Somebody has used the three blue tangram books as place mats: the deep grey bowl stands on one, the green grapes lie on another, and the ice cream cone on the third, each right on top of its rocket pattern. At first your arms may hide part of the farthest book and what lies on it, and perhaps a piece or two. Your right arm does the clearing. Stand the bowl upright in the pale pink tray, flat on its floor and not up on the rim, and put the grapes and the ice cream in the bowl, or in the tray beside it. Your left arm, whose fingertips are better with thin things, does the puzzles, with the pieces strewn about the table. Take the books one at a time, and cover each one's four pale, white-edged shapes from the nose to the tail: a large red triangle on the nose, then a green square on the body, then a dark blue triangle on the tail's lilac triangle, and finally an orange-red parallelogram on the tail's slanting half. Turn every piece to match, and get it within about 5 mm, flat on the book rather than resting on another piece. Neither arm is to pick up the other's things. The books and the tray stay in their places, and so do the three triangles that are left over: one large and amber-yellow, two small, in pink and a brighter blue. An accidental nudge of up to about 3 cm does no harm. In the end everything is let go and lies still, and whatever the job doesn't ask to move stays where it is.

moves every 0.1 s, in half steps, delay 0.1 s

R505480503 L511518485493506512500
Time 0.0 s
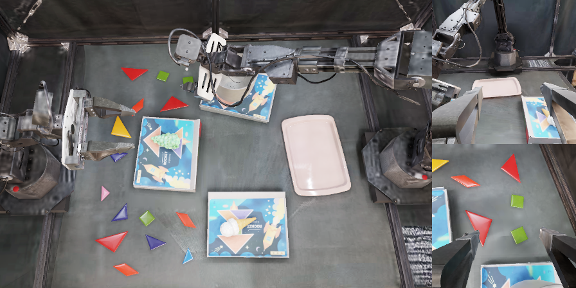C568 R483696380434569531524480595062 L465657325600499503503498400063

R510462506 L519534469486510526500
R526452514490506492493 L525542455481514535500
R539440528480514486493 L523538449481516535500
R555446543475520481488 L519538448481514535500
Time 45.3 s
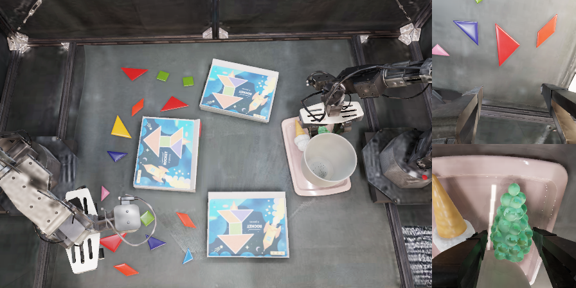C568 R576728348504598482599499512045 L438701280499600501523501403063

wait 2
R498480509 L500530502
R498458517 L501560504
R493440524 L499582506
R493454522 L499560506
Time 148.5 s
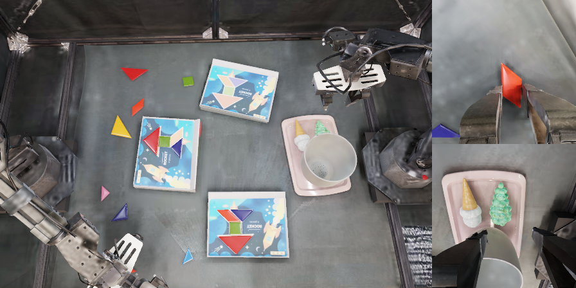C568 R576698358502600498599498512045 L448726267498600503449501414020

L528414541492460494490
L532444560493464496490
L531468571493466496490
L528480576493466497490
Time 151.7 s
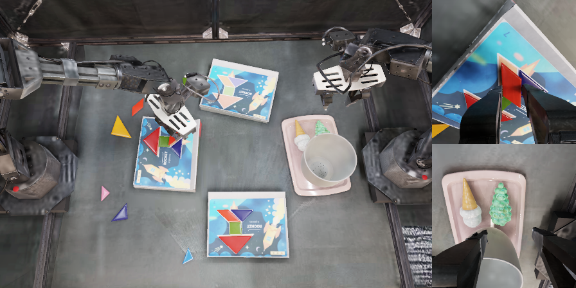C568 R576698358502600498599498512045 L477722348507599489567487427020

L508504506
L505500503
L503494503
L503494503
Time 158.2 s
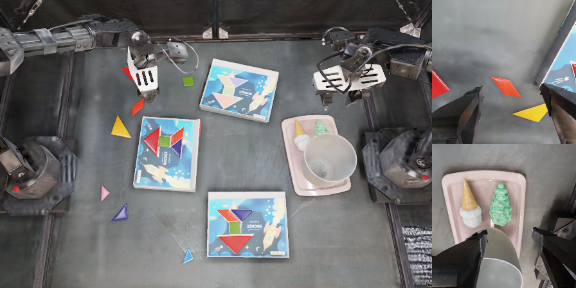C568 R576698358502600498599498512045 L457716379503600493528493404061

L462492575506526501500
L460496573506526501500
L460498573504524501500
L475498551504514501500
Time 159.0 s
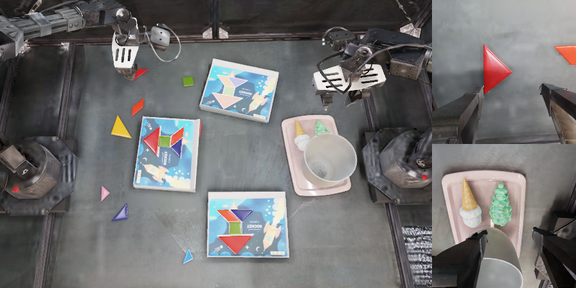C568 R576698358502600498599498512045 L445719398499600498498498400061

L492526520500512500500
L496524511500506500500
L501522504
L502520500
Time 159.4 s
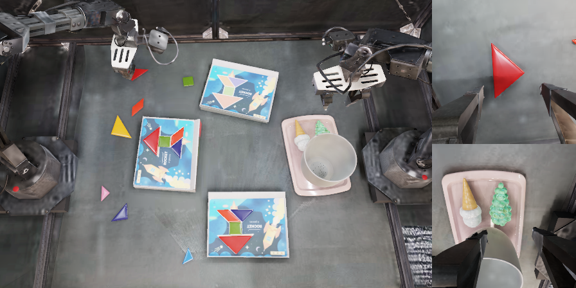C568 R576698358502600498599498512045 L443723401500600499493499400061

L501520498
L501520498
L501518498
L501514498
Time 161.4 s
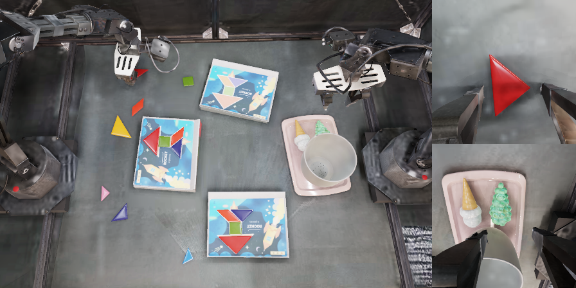C568 R576698358502600498599498512045 L443731401499600499491499400061

L500504500
L500504500500500500492
L500504500500500500492
L498504499500500500484
L499504496498500500484
L499502496498500500484
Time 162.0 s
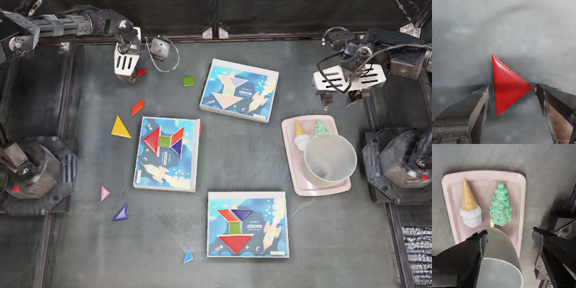C568 R576698358502600498599498512045 L443731401500600500492500400046

L499504496498500500484
L499504496499502502484
L499504496499502502492
L500502498500500500492
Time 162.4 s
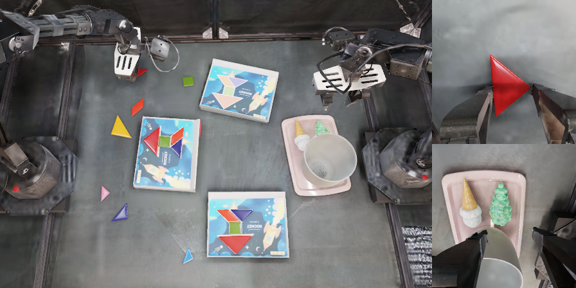C568 R576698358502600498599498512045 L443731401500600499491499400040

L500498500500500500492
L500494500
L502472500
L502450501
L518416500500502500490
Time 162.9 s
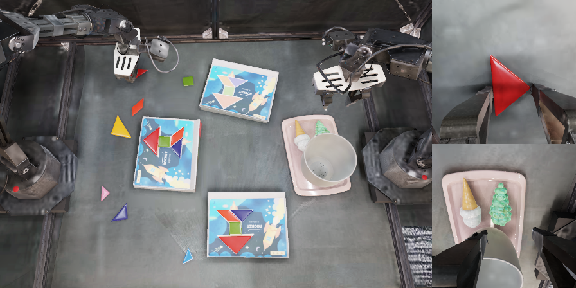C568 R576698358502600498599498512045 L442730400498600497492497400040

L537388502501504498490
L562408492499506496490
L582438481501506496490
L591460477501504496490
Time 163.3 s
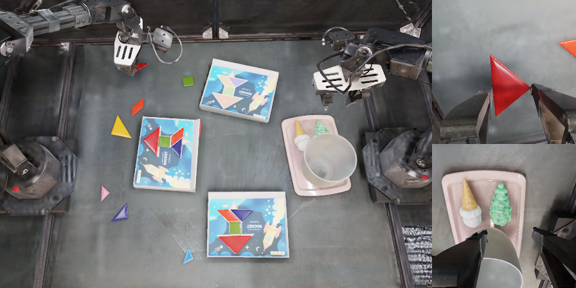C568 R576698358502600498599498512045 L447718398497600494490494401040

L593472474500504498490
L591480475498504499490
L589482475
L590484473499504496490
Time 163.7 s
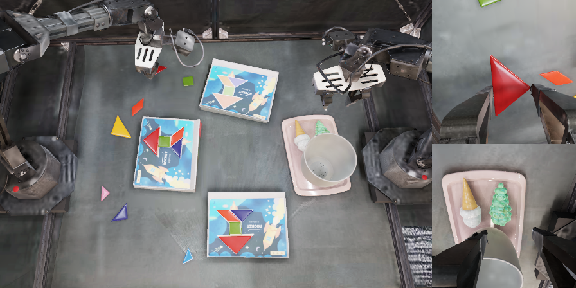C568 R576698358502600498599498512045 L461716393496600492488491401040

L592482472497504497490
L592482472497504497490
L592482472499504496490
L592482470499506496490
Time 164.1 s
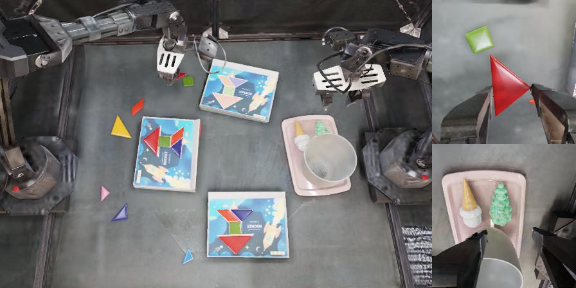C568 R576698358502600498599498512045 L477716387495599488486488402040

L592480470497504497490
L592478470497504497490
L592478470
L591478469499504496490
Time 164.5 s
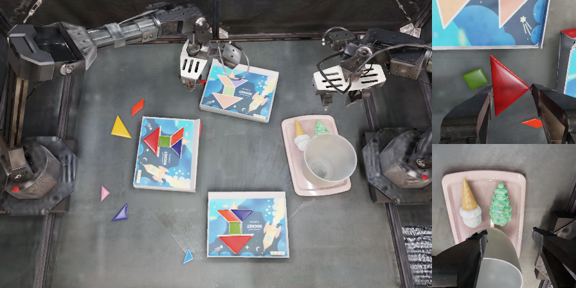C568 R576698358502600498599498512045 L490716382494599485484485402040

L589480469497504497490
L581480471497504495490
L570480475499504494490
L559478482501502494490
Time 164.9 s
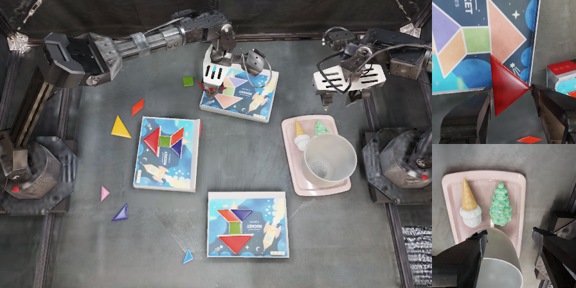C568 R576698358502600498599498512045 L503716378493598482482481403040

L548476485501502494490
L537484489501502494490
L527490494501502494490
L521494495
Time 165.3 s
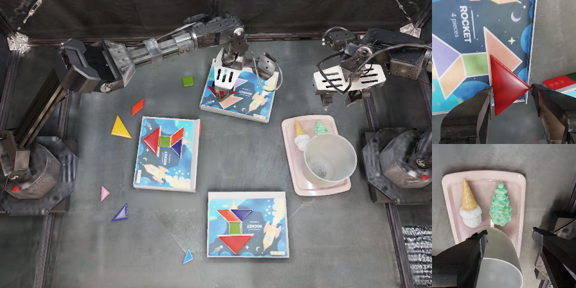C568 R576698358502600498599498512045 L507718376493598481481480404040

L521490495503502493490
L521490495501502494490
L523490493501502494490
L521492495501502494490
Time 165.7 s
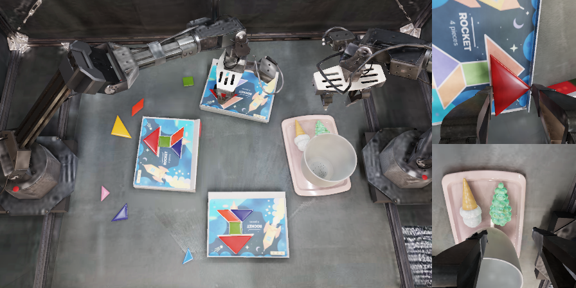C568 R576698358502600498599498512045 L508721376492598480481478404040

L519486495503502493490
L519478495503502493490
L518474496504502493490
L516474498504502493490
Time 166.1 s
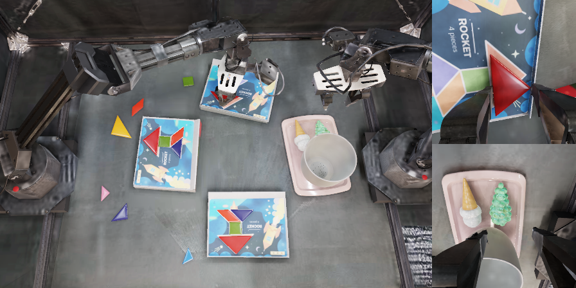C568 R576698358502600498599498512045 L509722375492597479481478404040

L516474496503502493490
L514476497503502493490
L514476497503502493490
L510478500503502495490
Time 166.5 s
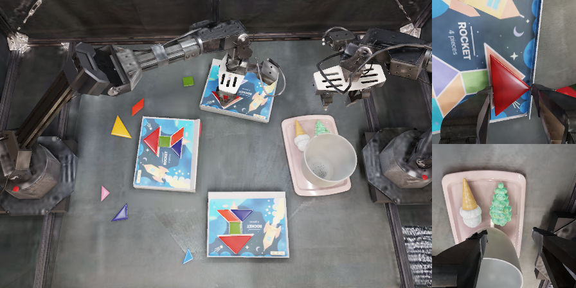C568 R576698358502600498599498512045 L510722375493598479481478404040

L507480503
L505484503
L500490502
L500494502
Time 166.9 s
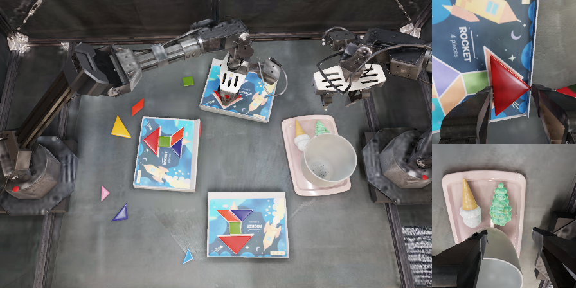C568 R576698358502600498599498512045 L511720375494598480480480404040

hold
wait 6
L500504500
L498510500
L498514499
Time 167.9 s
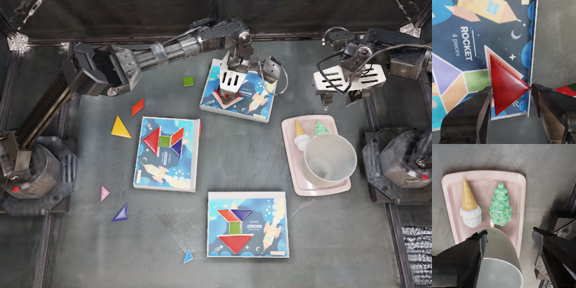C568 R576698358502600498599498512045 L511719375495598481479480404040

L498518499
L495520497
L495522497
L493522497
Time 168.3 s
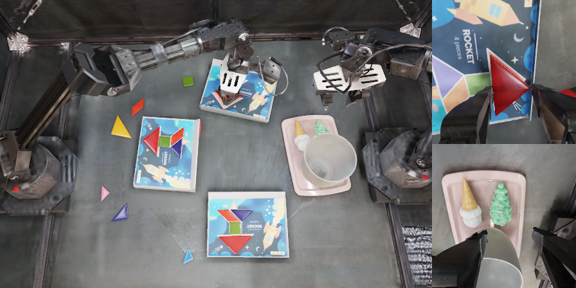C568 R576698358502600498599498512045 L512721375496598481479481404040

L493522497
L493520497
L493518497
L493518496
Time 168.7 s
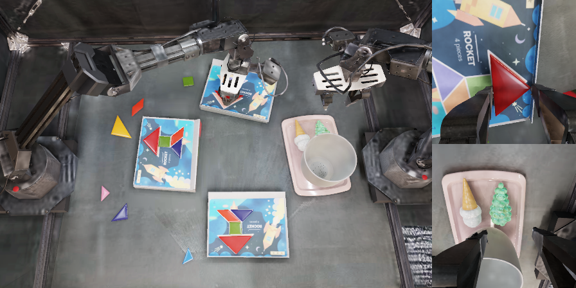C568 R576698358502600498599498512045 L512721375496598482479481404040

L493516496
L493516496
L493516497
L496512499
L496510499
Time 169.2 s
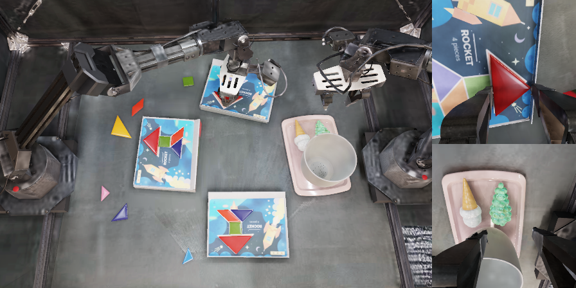C568 R576698358502600498599498512045 L511722375495598481479481404040

L498508499
L498508500
L500504500
hold
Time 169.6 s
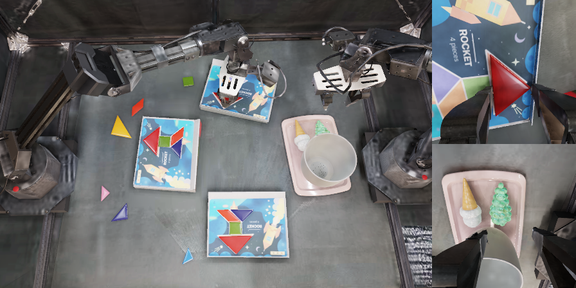C568 R576698358502600498599498512045 L511723375495598481479480404040

hold
hold
hold
L500498500500500500514
L500498500500500500508
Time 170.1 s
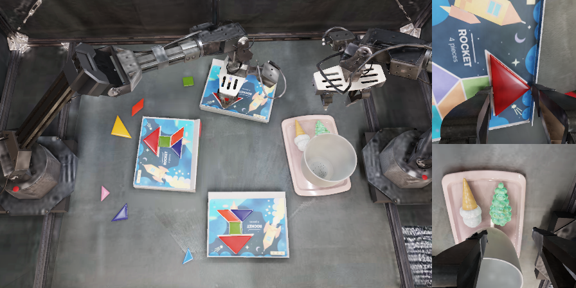C568 R576698358502600498599498512045 L511723375494598481479480404043

hold
hold
hold
hold
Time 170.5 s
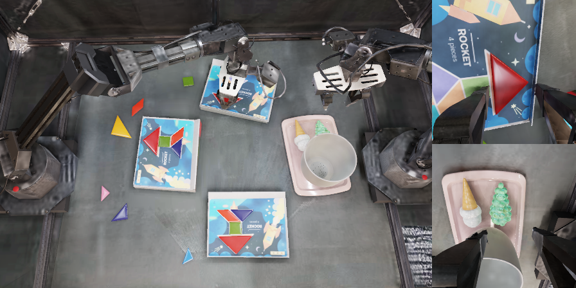C568 R576698358502600498599498512045 L510723375494598480479480404048

L502494501
L505488503
L499472504
L496456507
L473454525506488499500
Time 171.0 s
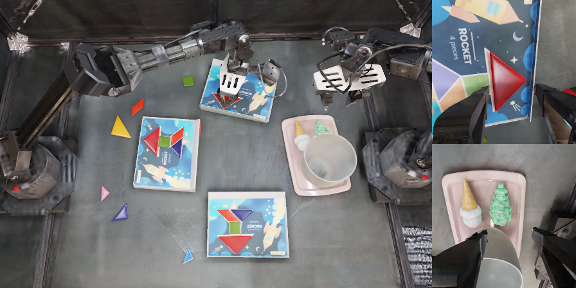C568 R576698358502600498599498512045 L510721375493598480479479405048

L452452542512478497500
L453458544512478497500
L444470550512476497504
L438482549512476499500
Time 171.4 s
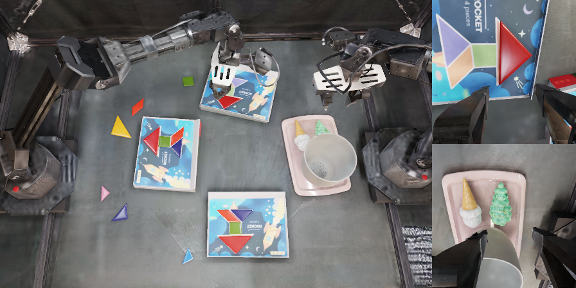C568 R576698358502600498599498512045 L503716380495599485489484402049

L437486547512476499500
L434490552512476497500
L433492555514474497500
L438492549514476497500
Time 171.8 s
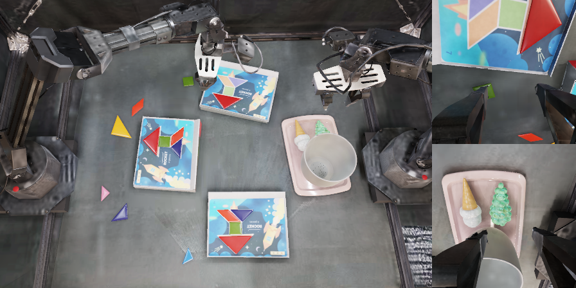C568 R576698358502600498599498512045 L493716388497600491502491400051

L449508538512478497500
L463524527510480498500
L472530519510482498500
L477524516508484498500
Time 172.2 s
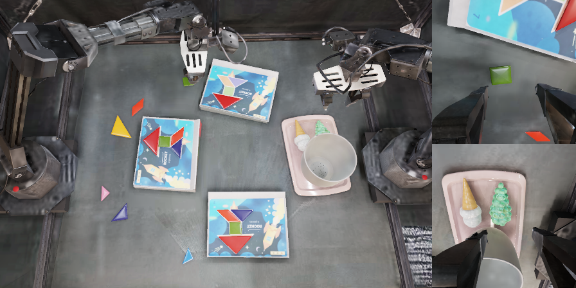C568 R576698358502600498599498512045 L486720393498600496513496401051

L482514512506488499500
L486510511504492499500
L492510508
L493512506
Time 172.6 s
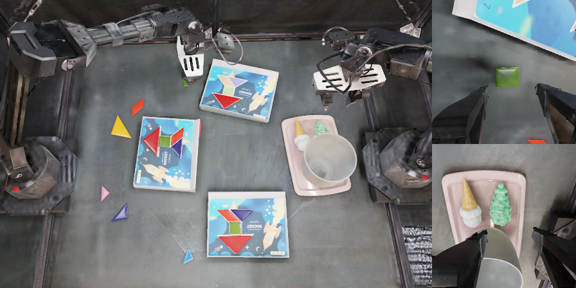C568 R576698358502600498599498512045 L485723394499600498517499402051

L493514504
L490520502
L490524502
L490522502
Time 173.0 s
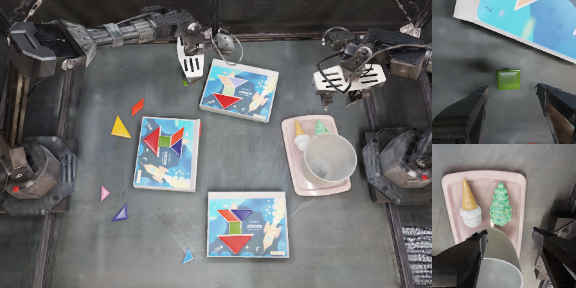C568 R576698358502600498599498512045 L485725395500600499517499402051

L488516503
L488512501
L488512501
L488512503
L488512503
